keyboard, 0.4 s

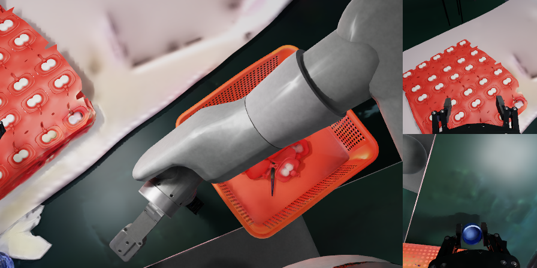R -36 946 80, 0 100 0, -76 0 65, 30. L -347 722 166, -13 57 81, 99 4 13, 71. Camera 989, 0 98 21, 100 0 0

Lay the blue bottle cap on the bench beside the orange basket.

R> f12 q1 x30
